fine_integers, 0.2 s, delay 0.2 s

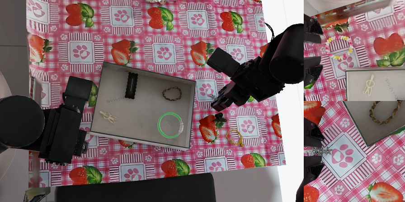R 338 -224 17, 0 0 -100, 76 -65 0, 15. L 217 238 77, 1 0 -100, -27 -96 0, 26. Camera 154 212 858, 21 -25 -95, -8 -97 23
33750,-22430,1682,28506,13153,25,1535,21712,23787,7663,-31090,4247,-107,2560

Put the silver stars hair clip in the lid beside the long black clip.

33337,-21265,6545,28622,12956,-124,0,21706,23773,7669,-31092,4257,-101,2438
